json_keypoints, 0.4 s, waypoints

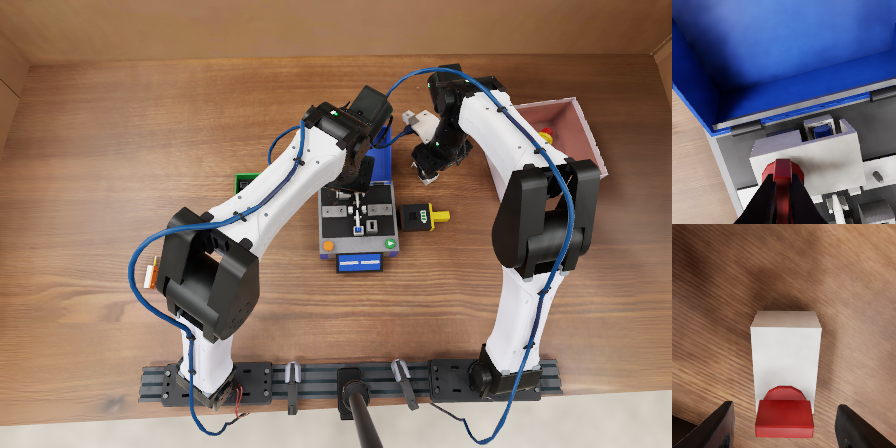R 426 -186 44, -1 0 -100, 53 -85 -1, 50. L 365 9 114, 17 -4 -98, -23 -97 0, 7. Camera 63 31 787, 31 -1 -95, -1 -100 0
{"right": {"points": [427.9, -185.9, 164.3, 407.5, -156.0, 44.6, 444.7, -215.6, 44.0]}, "left": {"points": [344.5, 13.7, 232.1, 361.9, -4.0, 113.9, 368.2, 22.5, 114.0]}}

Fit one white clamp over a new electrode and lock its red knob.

{"right": {"points": [427.7, -186.0, 164.4, 407.7, -156.1, 44.7, 444.6, -215.4, 44.1]}, "left": {"points": [344.4, 13.0, 224.9, 362.5, -0.9, 106.7, 366.4, 18.7, 106.7]}}
